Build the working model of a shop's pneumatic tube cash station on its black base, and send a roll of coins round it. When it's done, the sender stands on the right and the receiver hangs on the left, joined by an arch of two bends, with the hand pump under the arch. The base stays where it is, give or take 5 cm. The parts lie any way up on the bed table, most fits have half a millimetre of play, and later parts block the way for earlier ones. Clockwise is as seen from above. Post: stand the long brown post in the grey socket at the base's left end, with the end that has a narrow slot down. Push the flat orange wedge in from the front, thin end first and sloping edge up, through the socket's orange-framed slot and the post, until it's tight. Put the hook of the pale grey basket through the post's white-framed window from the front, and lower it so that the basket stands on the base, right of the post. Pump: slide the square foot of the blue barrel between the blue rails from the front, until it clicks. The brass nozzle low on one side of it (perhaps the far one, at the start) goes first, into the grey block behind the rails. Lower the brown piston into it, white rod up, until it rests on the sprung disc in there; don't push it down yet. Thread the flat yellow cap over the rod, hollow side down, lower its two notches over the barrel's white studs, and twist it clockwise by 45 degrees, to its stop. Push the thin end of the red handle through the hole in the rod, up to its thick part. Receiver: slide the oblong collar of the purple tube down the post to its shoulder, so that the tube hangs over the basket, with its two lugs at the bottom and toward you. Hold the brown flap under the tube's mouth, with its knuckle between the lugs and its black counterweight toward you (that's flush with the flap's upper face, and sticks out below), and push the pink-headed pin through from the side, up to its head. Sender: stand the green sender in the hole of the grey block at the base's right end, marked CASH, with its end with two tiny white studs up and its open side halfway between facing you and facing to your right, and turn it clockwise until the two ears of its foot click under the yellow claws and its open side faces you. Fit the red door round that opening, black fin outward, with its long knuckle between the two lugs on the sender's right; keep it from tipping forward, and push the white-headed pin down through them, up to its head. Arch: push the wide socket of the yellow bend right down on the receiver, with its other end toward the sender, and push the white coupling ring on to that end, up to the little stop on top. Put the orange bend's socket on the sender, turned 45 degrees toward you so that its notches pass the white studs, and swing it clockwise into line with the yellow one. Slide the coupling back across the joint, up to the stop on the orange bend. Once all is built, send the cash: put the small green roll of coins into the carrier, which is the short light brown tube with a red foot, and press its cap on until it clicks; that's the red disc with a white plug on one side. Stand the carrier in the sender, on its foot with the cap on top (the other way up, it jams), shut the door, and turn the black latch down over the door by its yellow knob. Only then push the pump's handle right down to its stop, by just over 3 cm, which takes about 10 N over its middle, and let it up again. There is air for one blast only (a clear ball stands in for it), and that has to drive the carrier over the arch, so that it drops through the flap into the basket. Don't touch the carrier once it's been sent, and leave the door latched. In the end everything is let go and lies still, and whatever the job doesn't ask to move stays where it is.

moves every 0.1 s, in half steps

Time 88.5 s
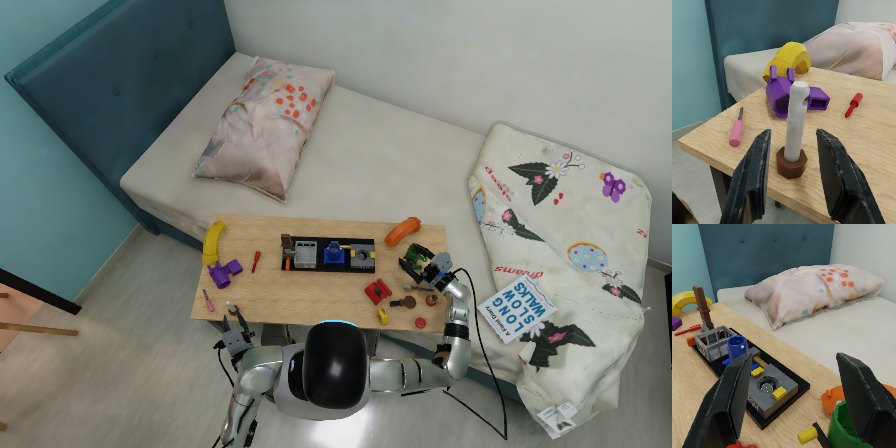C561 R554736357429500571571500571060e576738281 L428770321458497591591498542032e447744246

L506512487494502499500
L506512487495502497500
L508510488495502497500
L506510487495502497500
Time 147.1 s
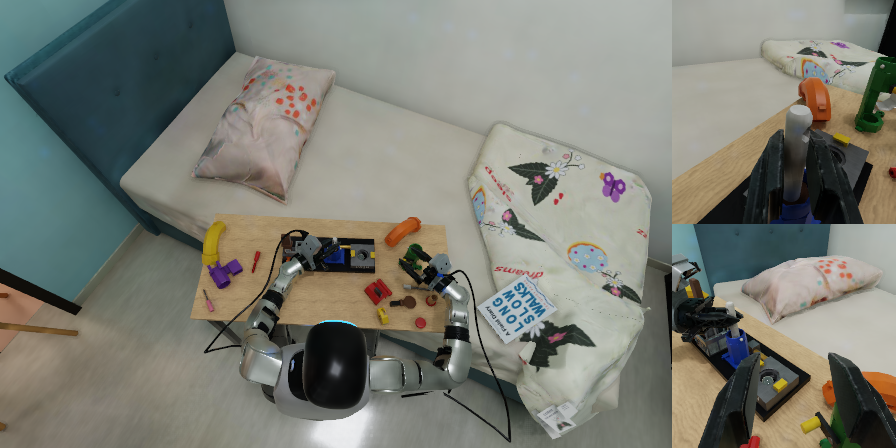C561 R554740355432507573573503568042e576737277 L508755375581498559559500419014e453747306

R447540436476516490486 L499500497500500500518
R445530430486516493500 L499500497500500500518
R456540418495522493500 L480500486501500498514
R461552409498526490500 L461498471
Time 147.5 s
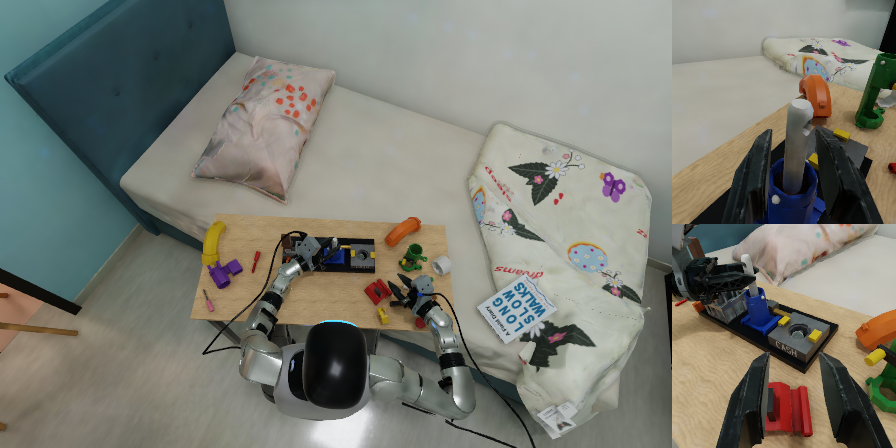C561 R546752340442522579582510557035e575735260 L505757373581499559559501419030e451748304

R471570405500528487500 L449478459503500499529
R476580410503528486500 L448452456502500496529
R483584422503526486500 L434424458503500495516
R483584431502522487500 L419406460501500494500
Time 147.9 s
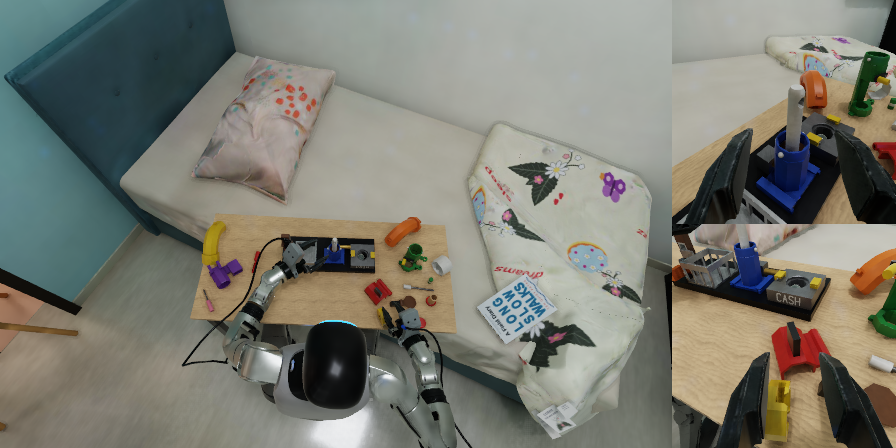C561 R544766326461524589592504539035e564740242 L493751366580500560560502420059e439746296

R486568448501514489500 L398410467501498494500
R488560461496510494500 L387422471501498494500
R487536476 L374442480501496494500
R490520484 L364456486500496496500
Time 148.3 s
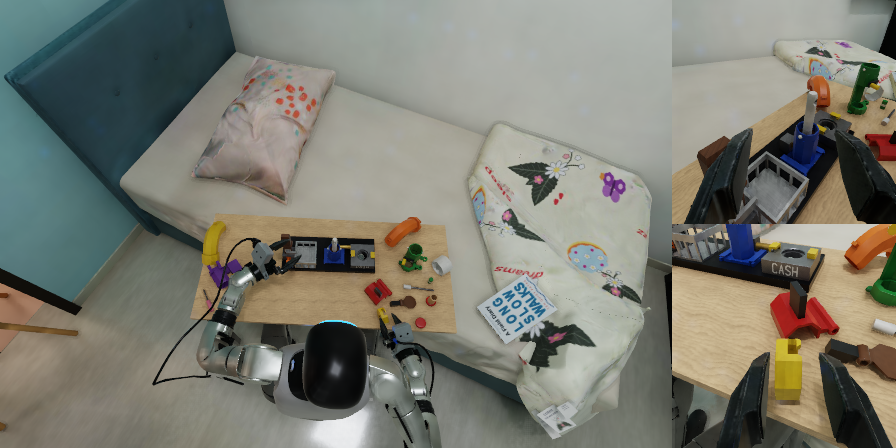C561 R543774321468525591594500533035e557743238 L473741361579501561561500421059e427739288

R490510488 L368478497502494496500
R491508491 L374496502503494499500
R491508491 L403512507503494499500
R491506491 L426522510
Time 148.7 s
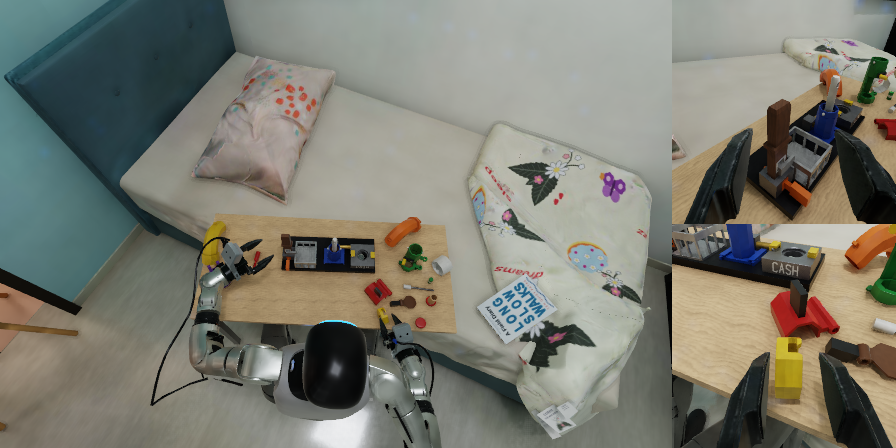C561 R543774321468525591594499533035e557743238 L454741361578501562562500422059e425736287

R491506491 L459512506
R491506491 L477506502
R491506491 L489498499
R491506491 L491496500
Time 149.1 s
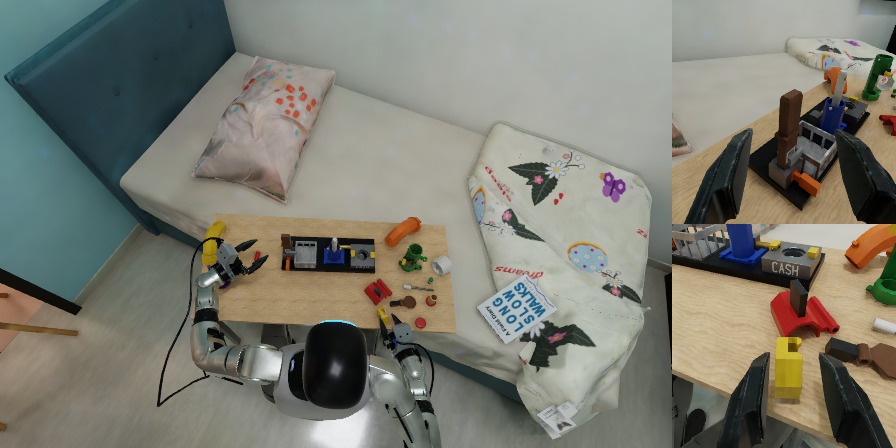C561 R543774321468525591594499533035e557743238 L451743362578500563563499422059e426737288

R491506491 L491496500
R491506491 L493496501
R490504493 L493494501
R493502496 L494494499
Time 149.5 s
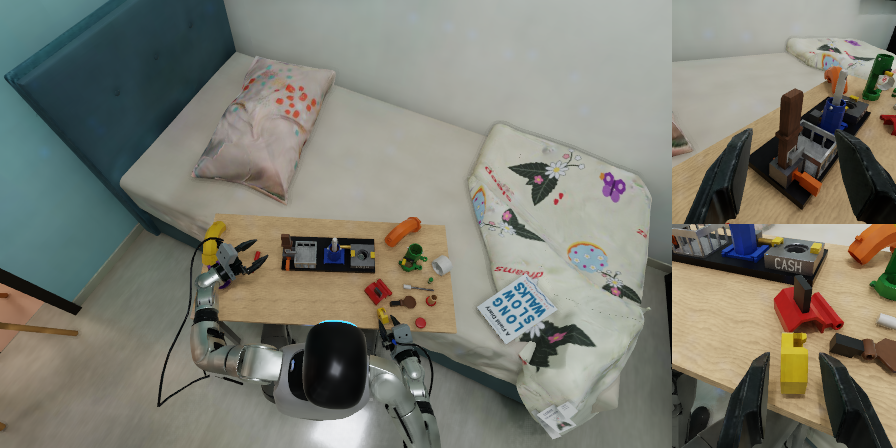C561 R542774320467526591594500534035e557743238 L451743362578501563563500422059e426737288

R496500498 L494494499
L494494499
L494496499
L494496499
L494496499
R495504515501502498500 L494496499
R491510531501504498500 L494496499
R489512539 L494496499
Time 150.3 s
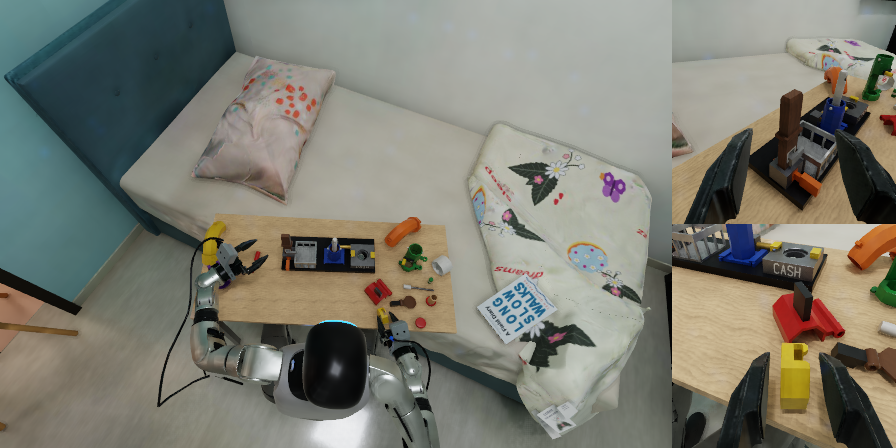C561 R541775323469525592595499533035e557746240 L451743362578500563563500422059e426737288

R489514535 L494496499
R489516530 L494496499
R490516529 L496496500
R495514515496502498465 L496498500
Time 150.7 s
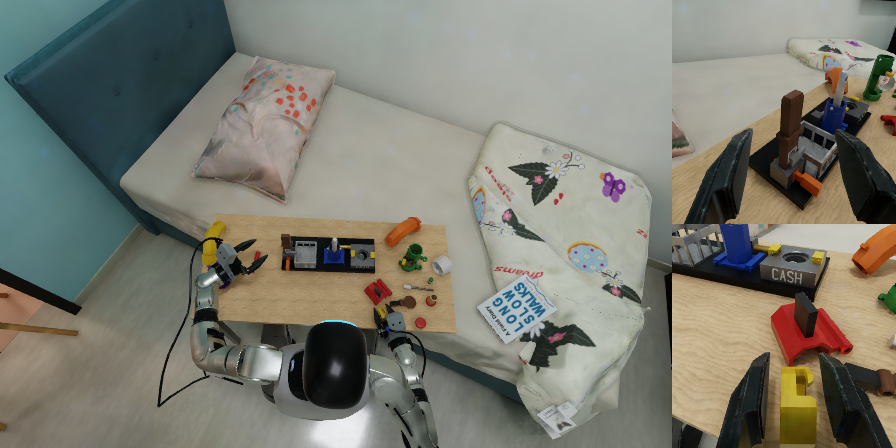C561 R539776329469525592595500532027e557750244 L451743362578500563563500422059e426737288

R499510506496502498465 L496498500
R500506500498502499480 L496498500
R500506500498500499481 L496498500
R500506500498500499481 L496498500
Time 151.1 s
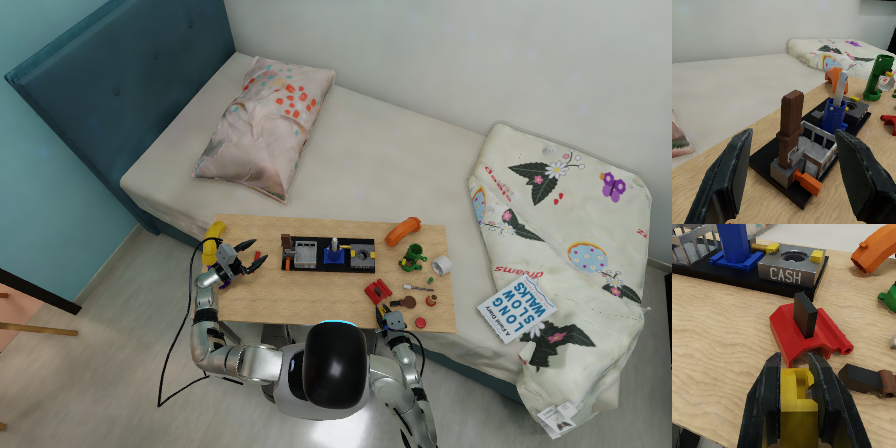C561 R539776329470525592595499531019e557751244 L451743362578500563563500422059e426737288

R500506500498500499481 L496498500
R500506500
R500506500
R500506500
R500506500
R500506500
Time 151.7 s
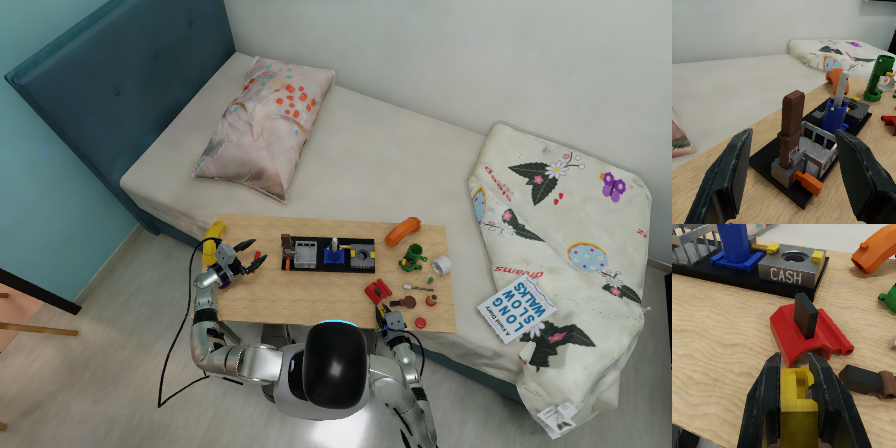C561 R539776330470525592595499531019e557751244 L450743362577500563563500423059e426737288

R501506498
R501506498
R501506498
R501506498
R501506498
R501506498
R501506498
R501504498
R498480499496498498490
R496454500497496496490
R475444505492472485490
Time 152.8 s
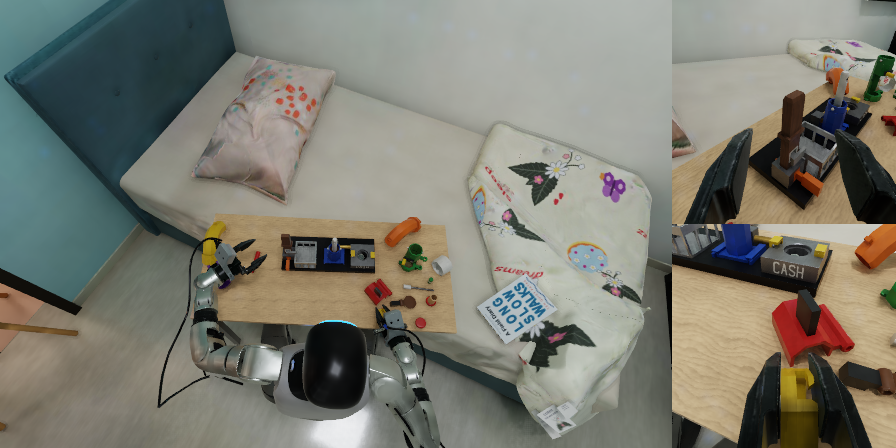C561 R539775329468531590594497534019e560748246 L450743362577500563563500423059e426737288

R453438514489450477490
R437464513481432466490
R430482510476428463490
R437498506475434465490
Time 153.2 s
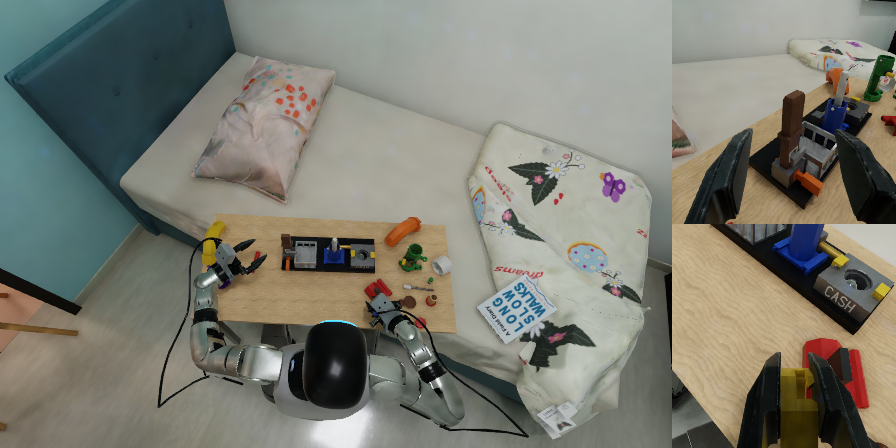C561 R529769332445549568570483569019e573742261 L450743362577500563563500423059e426737288

R443510498472440471490
R449518495472446475490
R456524494473450473490
R456532494472448471490
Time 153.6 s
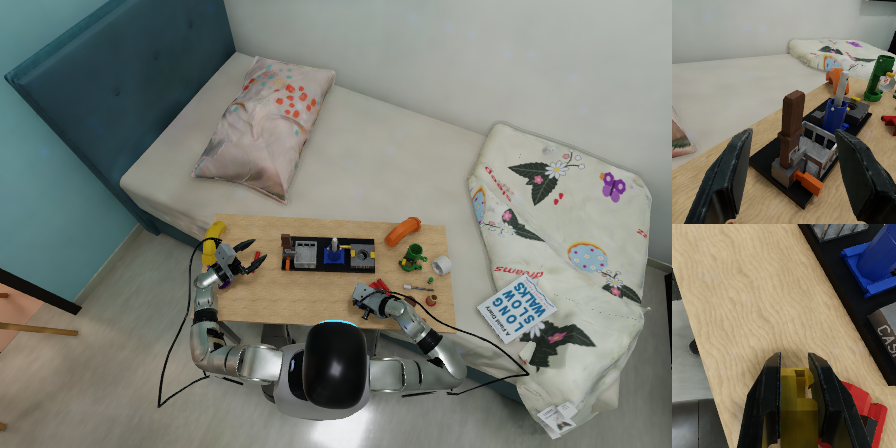C561 R519770333436566538539485591019e575739282 L450743362577500563563500423059e426737288

R457536496473444464490
R458540499474444462490
R462540501476444463490
R474538503479456470490
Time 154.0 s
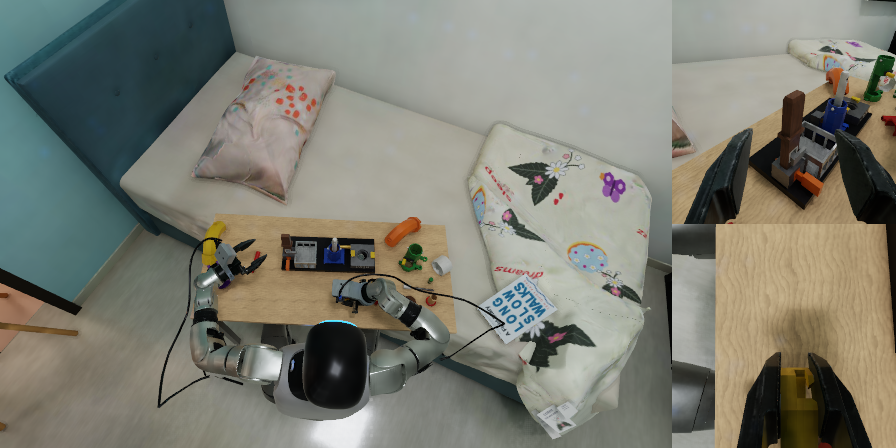C561 R509776333443582505502496600019e567739301 L450743362577500563563500423059e426737288

R483530507487466476490
R494514508496482487490
R498498513504492497490
R500486513506498501490
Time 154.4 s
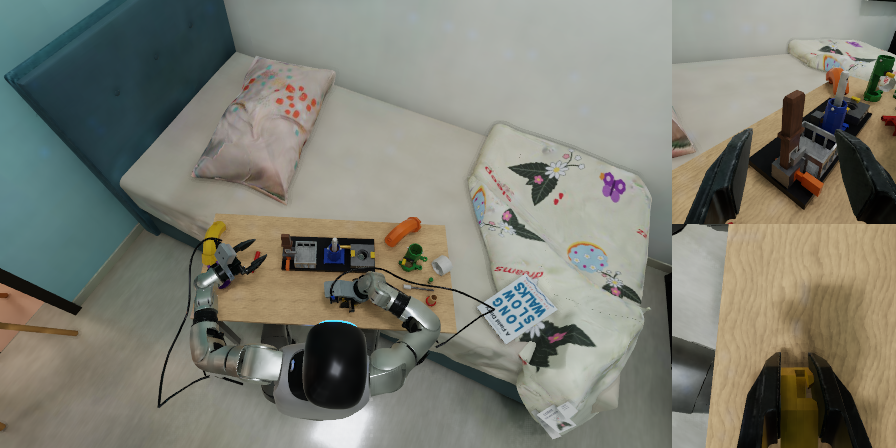C561 R508781332451587493491503600019e563739306 L450743362577500563563500423059e426737288

R495482515507498504490
R496482516507500504490
R496482516509500504490
R495480515509498504490
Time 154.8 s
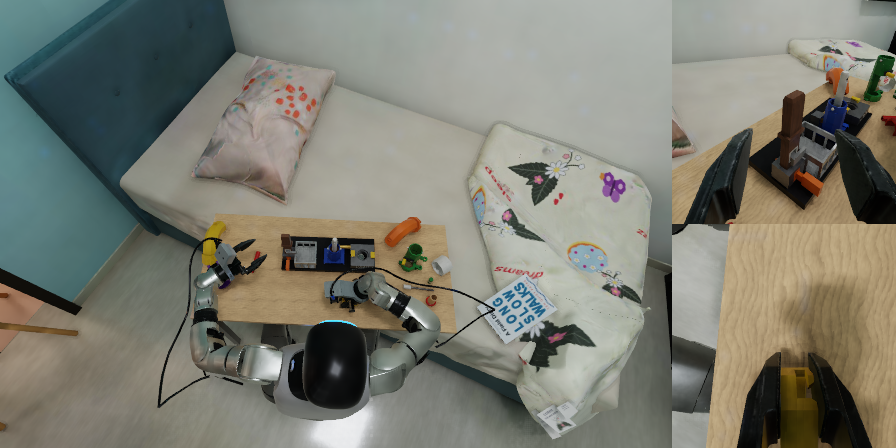C561 R509781332451587492492504600019e563739306 L450743362577500563563500423059e426737288

R495480515509498504490
R495480515509498504490
R494480517509498504490
R494480517509498504490
R496480518509498504490
R494480517509498504490
R495494515509500504490
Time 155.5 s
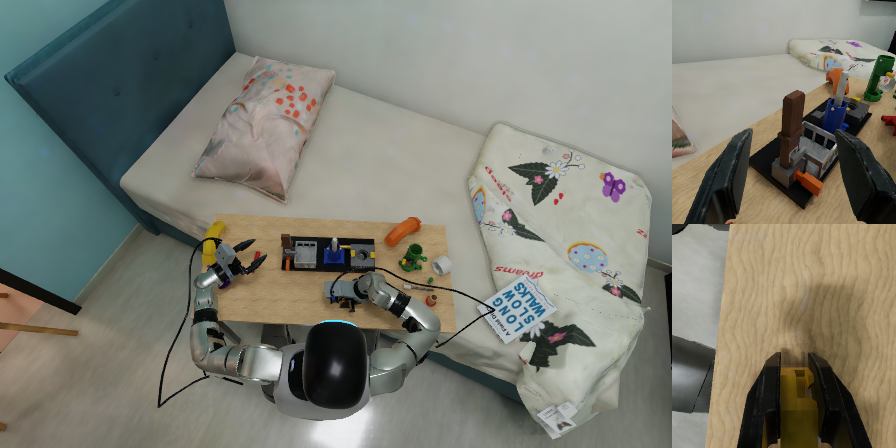C561 R509781332451587492491504600019e563739306 L450743362577500563563500423059e426737288

R495510515509500504490
R494512517509498504490
R495506520509498504490
R498506517508502502490
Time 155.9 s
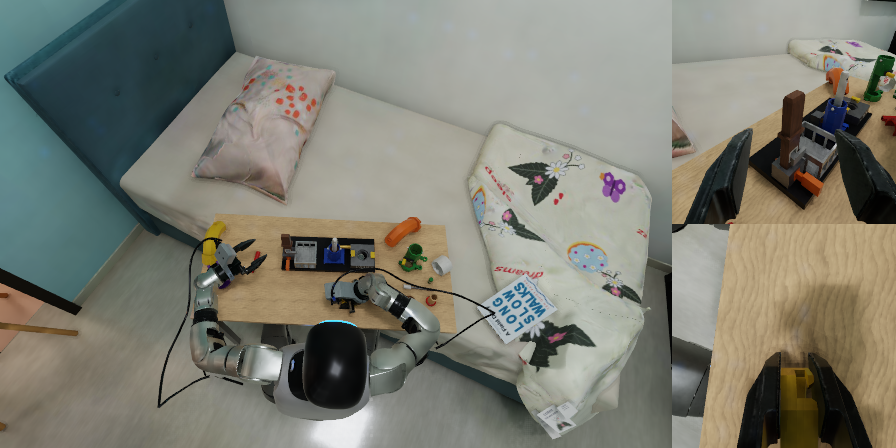C561 R508783332450586491489503599019e563740306 L450743362577500563563500423059e426737288

R498504517506504501490
R498504517506504501490
R499504515506504501490
R499502515506504501490
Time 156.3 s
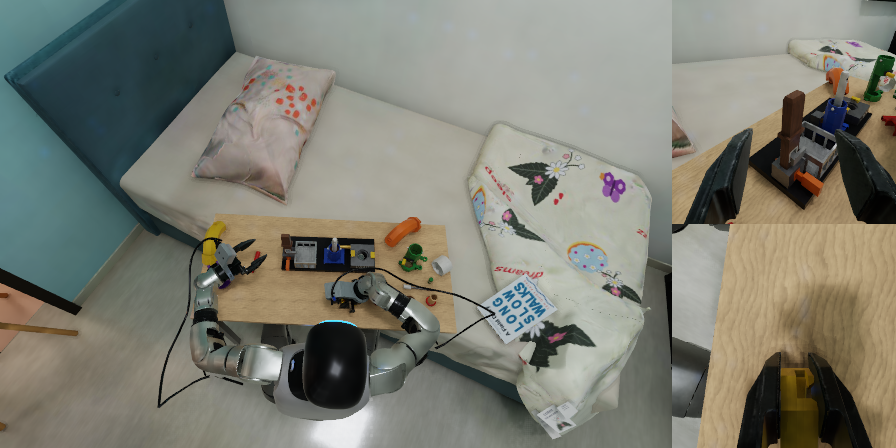C561 R508783332449586491488503599019e563740306 L450743362577500563563500423059e426737288

R499502515506506501490
R499504515506506501490
R499504515506504501490
R499504515507504499490
R501504516507504499490
R501502516507506499490
R499502515506504501490
R499502515506504501490
R499502515506504501490
R501502516506506501490
R501502507503502499490
R500500500500500500490
R500500500500500500518
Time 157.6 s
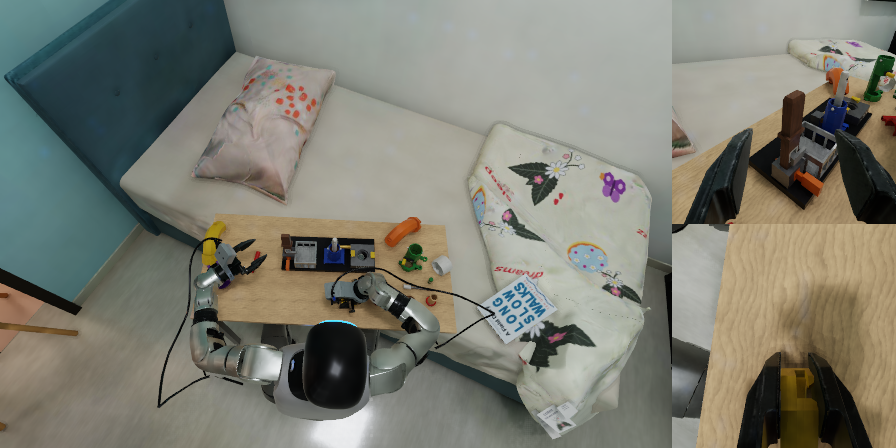C561 R508784332450586491488503599020e563740306 L450743362577500563563500423059e426737288

R497500501500500500518
R498496504502500501514
R496490513505500503500
R496490513505500503500
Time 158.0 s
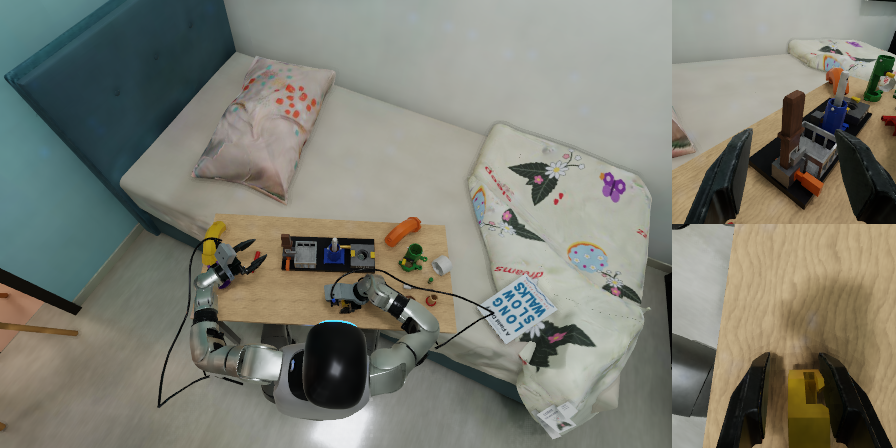C561 R508785330451586489488506599035e562740305 L450743362577500563563500423059e426737288

R496490513505500503500
R496490513507500504500
R508468515507500504500
R521448517507500504500
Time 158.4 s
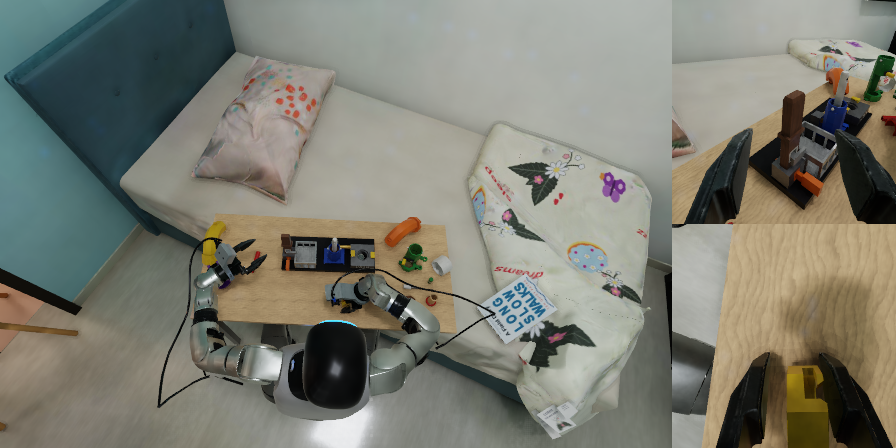C561 R510784331452587489489506599035e563739305 L450743362577500563563500423059e426737288

R526428515514484498528
R520418514521468495528
R512430513533442487515
R507448508540424478500
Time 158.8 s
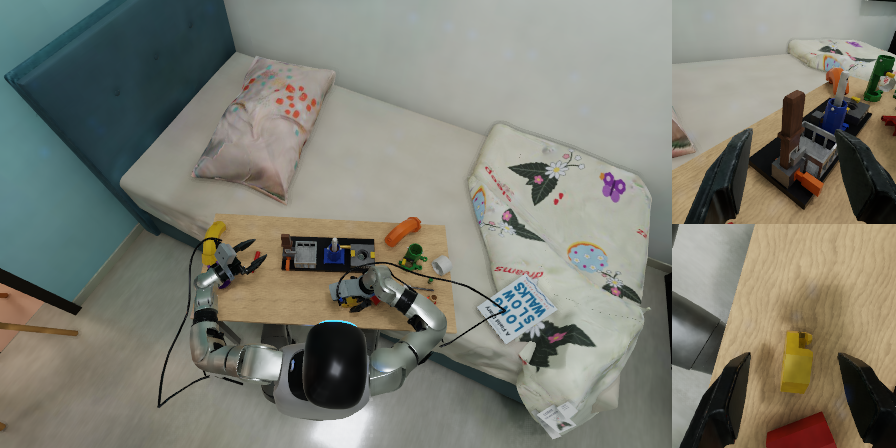C561 R514774332460591489468497595062e565732307 L450743362577500563563500423059e426737288

R504464506547412472500
R504474506548410470500
R503484508548408470500e490454520
R502486510548408470500e488452519
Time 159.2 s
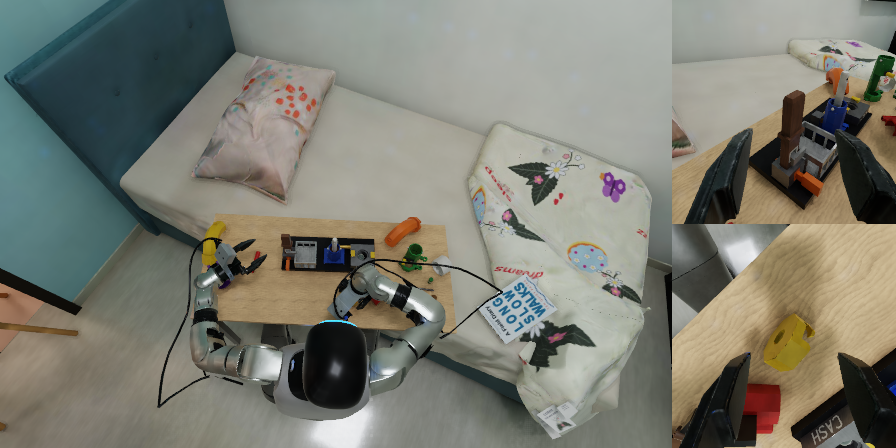C561 R515771332482598498423487562062e563727310 L450743362577500563563500423059e426737288

R502496505546408470500
R502504501544412470500
R499502506542420474500
R497500510538430479500e491474509
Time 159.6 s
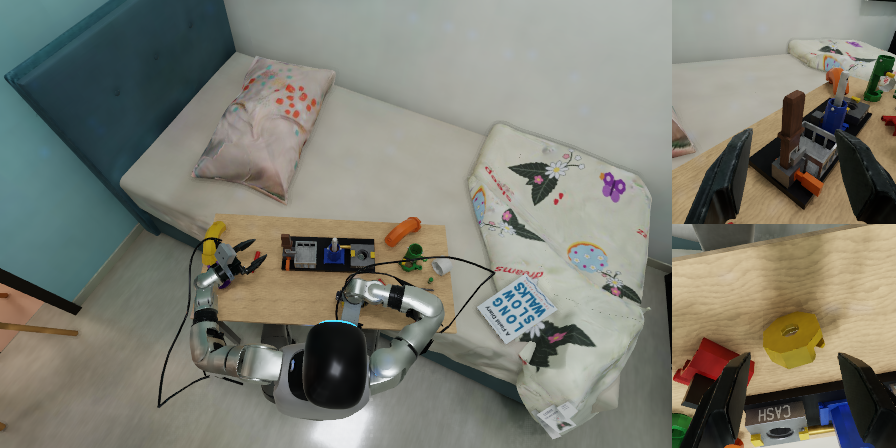C561 R516773331496599515401494515062e561723312 L450743362577500563563500423059e426737288

R496500512530446484500e491474509
R498502508522458487500
R496500504513476493500
R494492508510488498500
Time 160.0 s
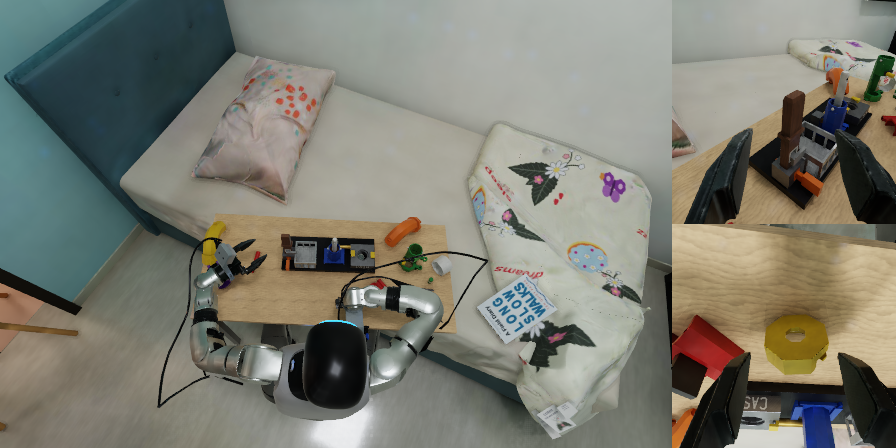C561 R516775331499597524400501493062e560721313 L450743362577500563563500423059e426737288

R495488511506494501500
R495486511505496503500
R496486509505496503500
R495486511505498503500
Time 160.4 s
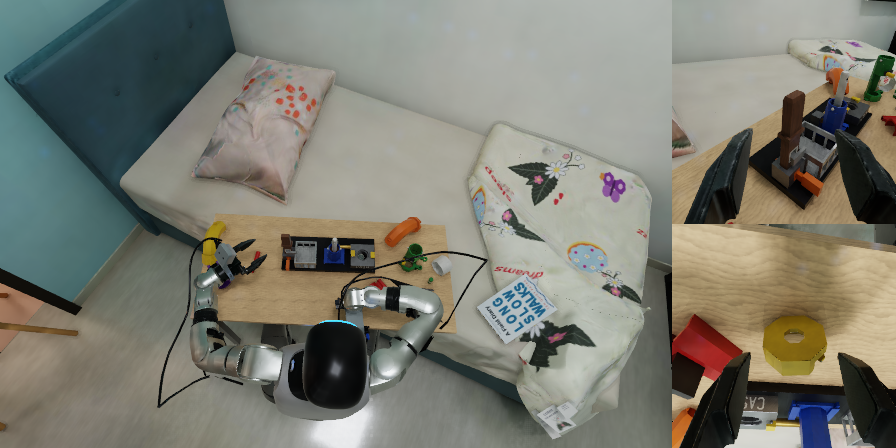C561 R516775331499597524400501491062e560721313 L450743362577500563563500423059e426737288

R496486512505498503500
R495486511505498503500
R495486511506498501500
R496486512
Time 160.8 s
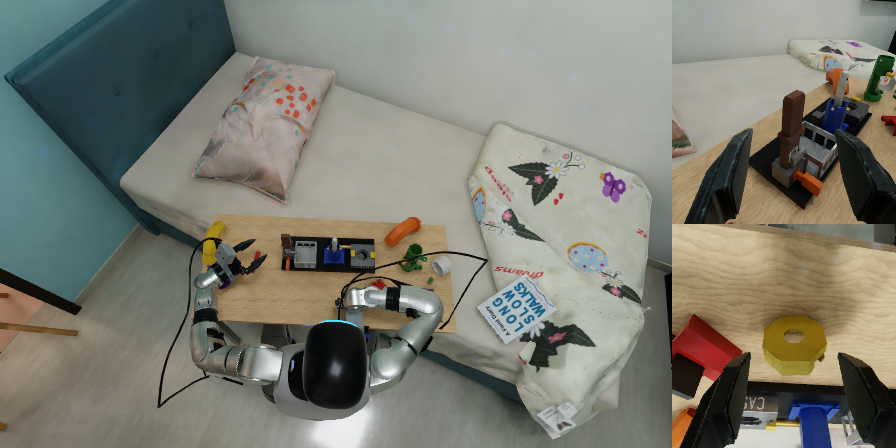C561 R516775331498597524400500491062e560721313 L450743362577500563563500423059e426737288

R495486511506498501500
R496486509
R496486509
R497496510504494502500
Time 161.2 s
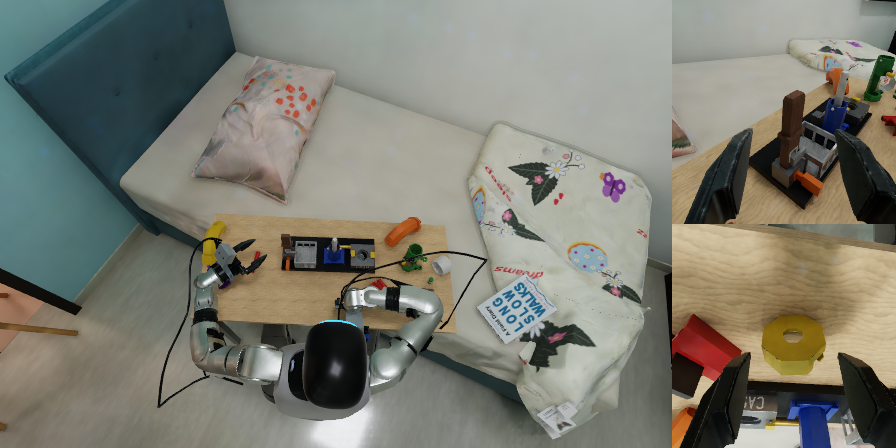C561 R516775331498597524400501491062e560722313 L450743362577500563563500423059e426737288

R497508510504492502500
R499516511504490500500
R501518512504490500500
R498506513506492501500
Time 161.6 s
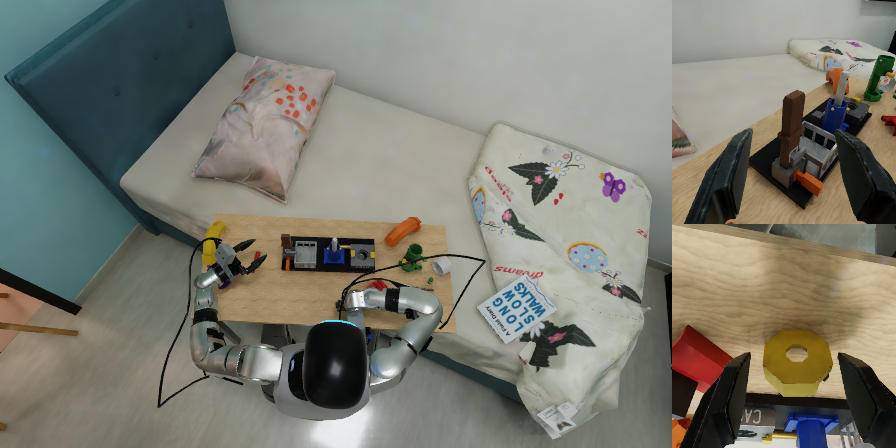C561 R517780331498597523401501487062e560723313 L450743362577500563563500423059e426737288

R496496512506496501500
R495490511506498501500
R495488511
R494488508
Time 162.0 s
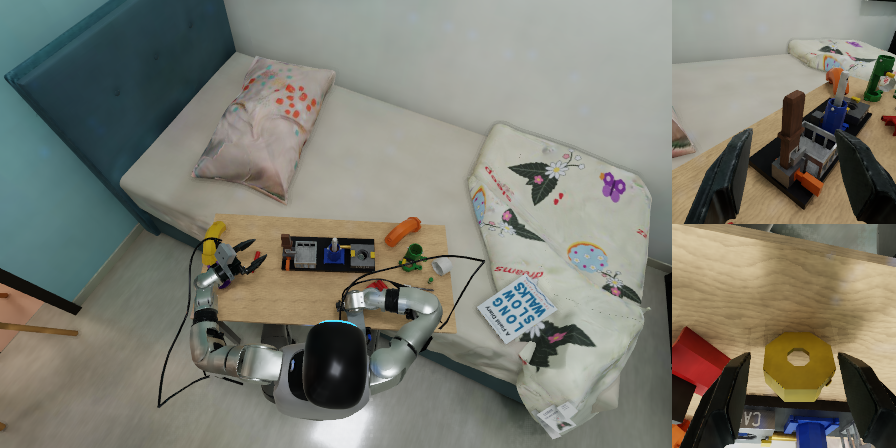C561 R517780331498597524401501487062e560724313 L450743362577500563563500423059e426737288

R494488508
R494488508
R496488509
R496488509
R496488509
R496488509
R496488509
R496488509
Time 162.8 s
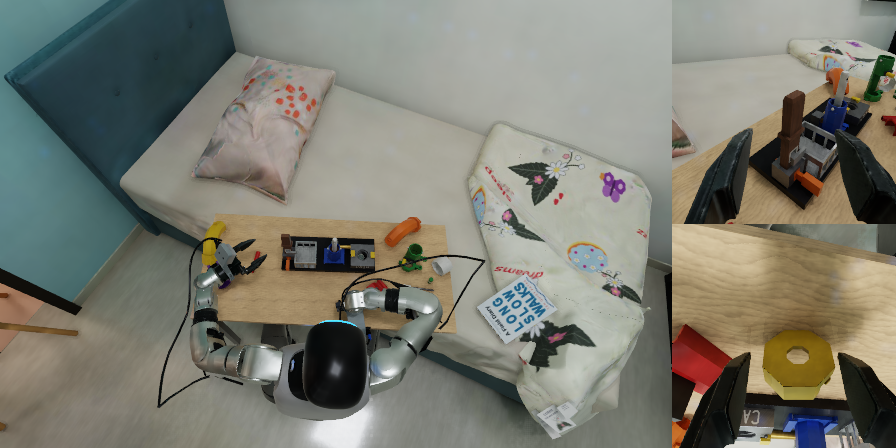C561 R516780331498597525401501486062e560724313 L450743362577500563563500423059e426737288

R496490507
R498494504
R498496504
R498496504
R498496504
R499496502
R498496504
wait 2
R498508504
R498520508
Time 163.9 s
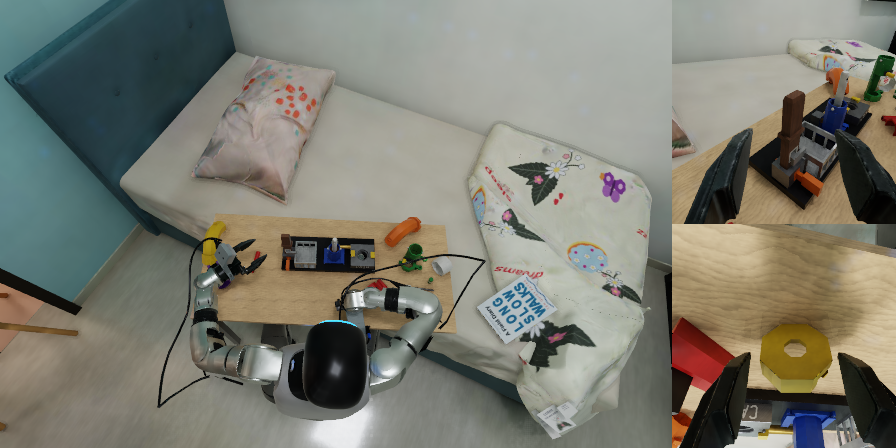C561 R516780332497597526401501486062e560724313 L450743362577500563563500423059e426737288

R500528509
R502532510
R502522505498498499460
R501512503498498499460
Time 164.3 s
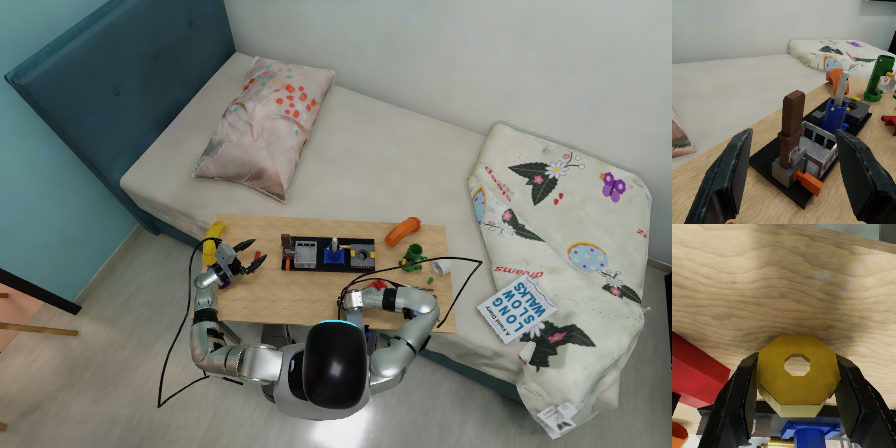C561 R516784334497597526401501486048e559726314 L450743362577500563563500423059e426737288

R503504499500500500460
R501504498500500500460
R501504498500500500460
R503504499498500499460
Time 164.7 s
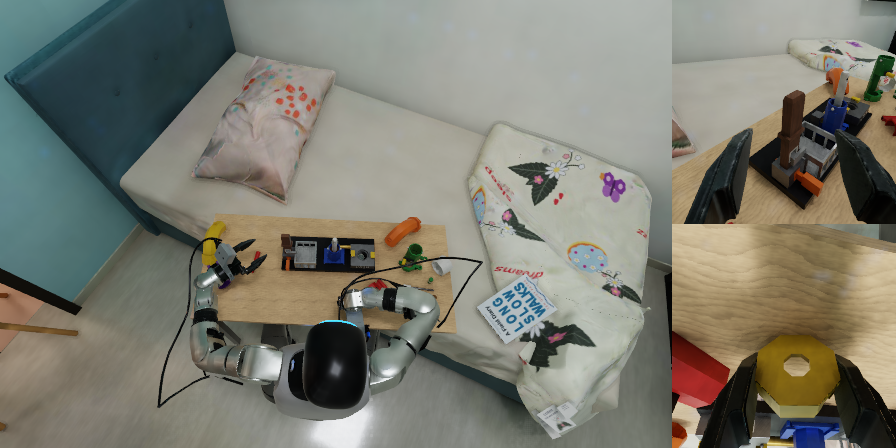C561 R516784334497596526401501485048e559726314 L450743362577500563563500423059e426737288

R501504498
R501504498
R502504496
R501504498
R501504498
R501504498
R501504498
R501504498
R501504498
R501504498
R501504498
R501504498
R501504498
R500476500499502502490
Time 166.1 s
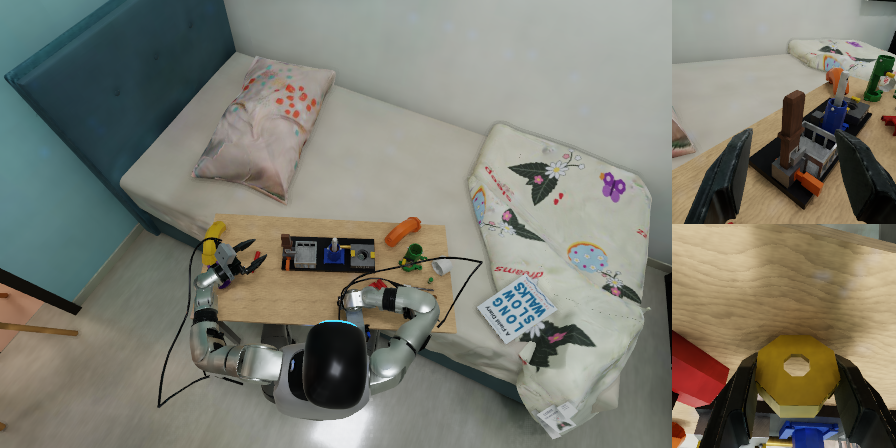C561 R516783334497596526401501485048e559725314 L450743362577500563563500423059e426737288

R499448502498504504490
R491414513488524525490
R483400525476542544490
R478396540466562564490
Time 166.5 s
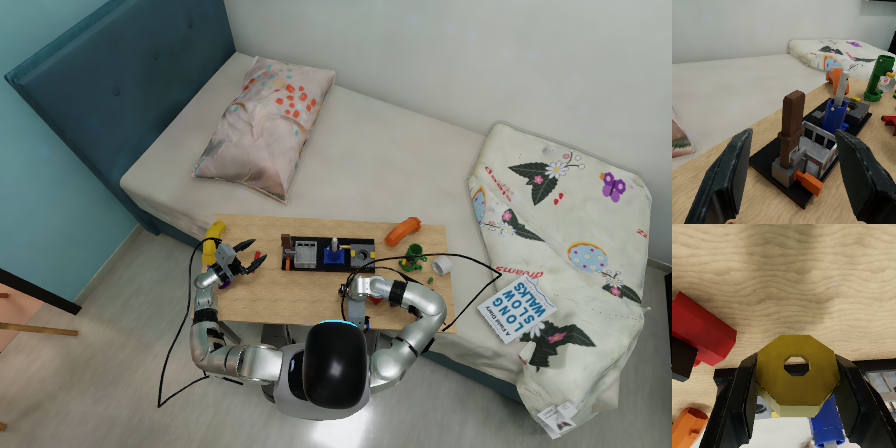C561 R515770338487597521401486503048e562719312 L450743362577500563563500423059e426737288

R470396547463570573490
R469402554463576578490
R467404557464578581490
R470414561464580581490
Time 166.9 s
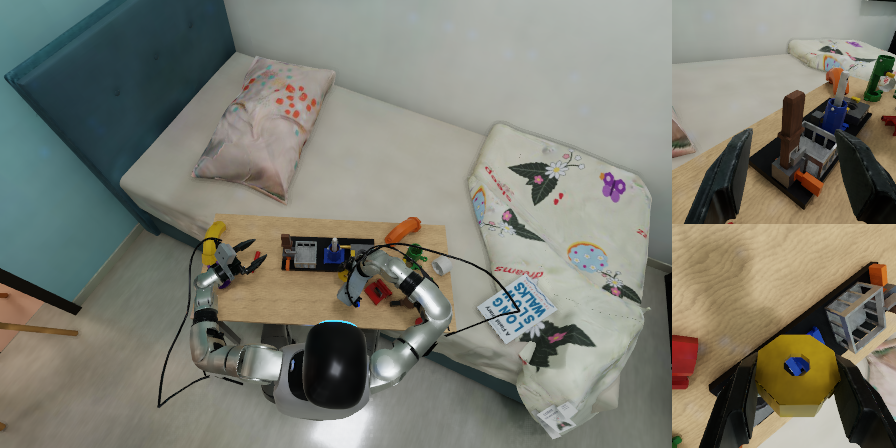C561 R510755347453587514428453550048e564717310 L450743362577500563563500423059e426737288

R473420563463582580490
R475432564463582580490
R477438564463580580490
R479450565463580578490
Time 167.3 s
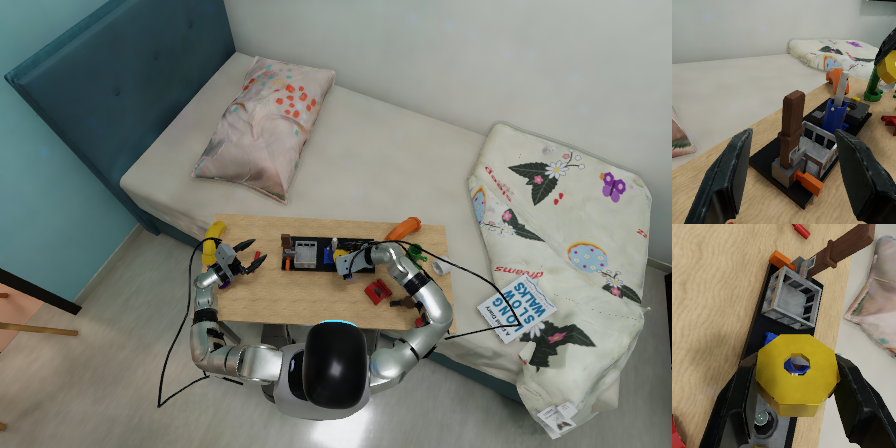C561 R506745358428563528487448584048e565720309 L450743362577500563563500423059e426737288

R480454566463580578490
R481466564463580578490e492548503
R479472561466578577490e485558508
R483476556471570568490
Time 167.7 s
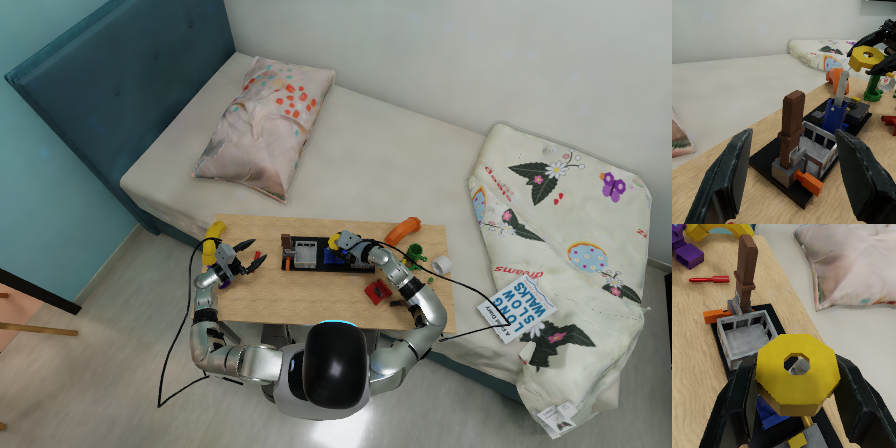C561 R502743369425539554549476584048e564729309 L450743362577500563563500423059e426737288

R489478553476562562490
R496500536484542541490
R502520523491526527490
R504510513500512513490
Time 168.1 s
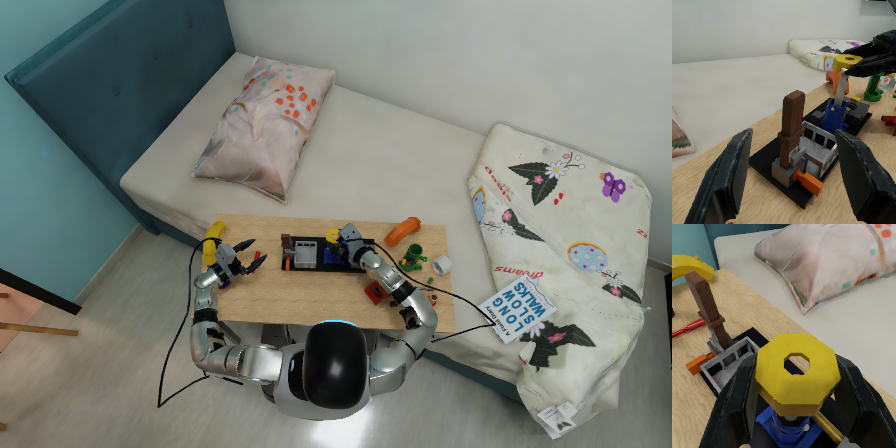C561 R501747375433530568571499571048e561736310 L450743362577500563563500423059e426737288

R501494507503504508490
R500484504505502503490
R499486502
R497484501
